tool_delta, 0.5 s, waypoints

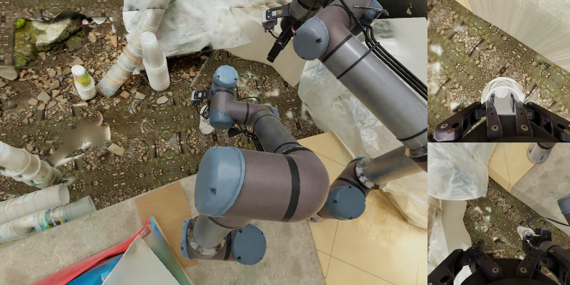R 322 641 525, 0 100 0, -56 0 -83, 88. L 145 942 409, 0 100 1, -62 0 -78, 36. Camera 1125, 16 95 28, 99 -16 0

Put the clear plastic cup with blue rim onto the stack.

R500500500500500500499 L501501522500500500483
